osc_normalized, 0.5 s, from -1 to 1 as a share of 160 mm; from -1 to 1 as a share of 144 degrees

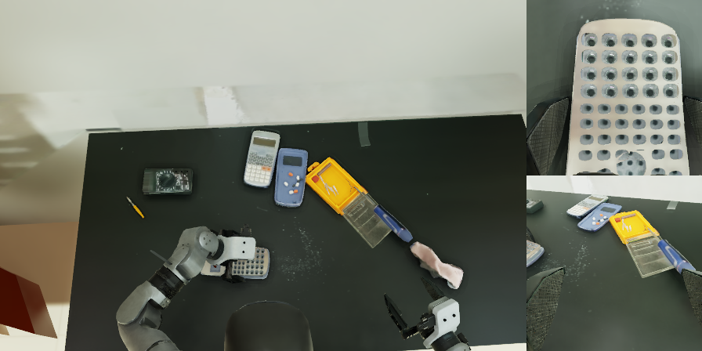R 162 -279 167, 88 38 -27, 37 -92 -9, 82. L 263 42 16, -6 -56 -83, -100 9 1, 82. Camera 12 22 1060, 41 -3 -91, -3 -100 2

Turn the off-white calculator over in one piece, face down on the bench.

[0.000, 0.000, 0.000, 0.000, 0.000, 0.000, -1.00, 0.004, 0.003, -0.004, 0.000, 0.000, 0.000, -0.90]
